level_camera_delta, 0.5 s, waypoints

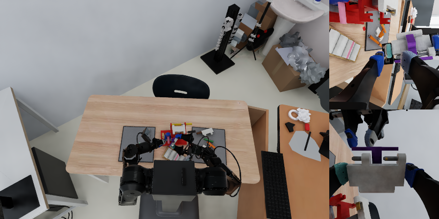R 40 1025 348, -92 -25 31, 33 -92 23, 76. L -31 1033 344, 82 45 34, 46 -89 7, 25. Camera 1246, -2 88 47, 100 2 0

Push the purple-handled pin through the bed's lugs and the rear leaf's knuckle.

R538493543446540506460 L451579509537489556505
